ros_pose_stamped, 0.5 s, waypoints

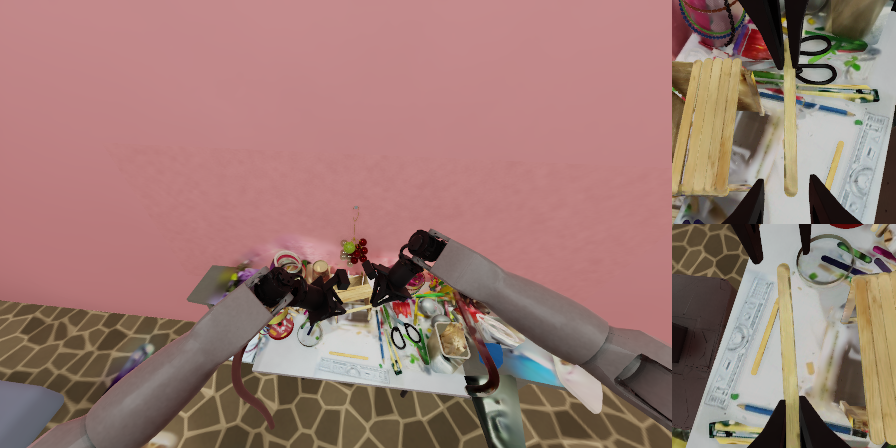R 516 -48 167, -25 55 -80, 97 19 -17, 7. L 493 48 179, 17 -68 -71, -97 -24 -1, 25. Base. Camera 157 58 755, 76 0 -65, 1 -100 0
right_pose: {position: {x: 0.5162, y: -0.0480, z: 0.1667}, orientation: {x: -0.621, y: -0.716, z: -0.132, w: 0.289}}
right_gripper: {position: 0.0074}
left_pose: {position: {x: 0.4928, y: 0.0483, z: 0.1787}, orientation: {x: 0.726, y: -0.571, z: 0.303, w: 0.233}}
left_gripper: {position: 0.0248}
base: {forward: 0.0000, left: 0.0000, turn_left: 0.000}

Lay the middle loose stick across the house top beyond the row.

right_gripper: {position: 0.0051}
left_pose: {position: {x: 0.4880, y: 0.0444, z: 0.1738}, orientation: {x: 0.726, y: -0.572, z: 0.299, w: 0.238}}
left_gripper: {position: 0.0257}
base: {forward: -0.0001, left: 0.0000, turn_left: 0.000}
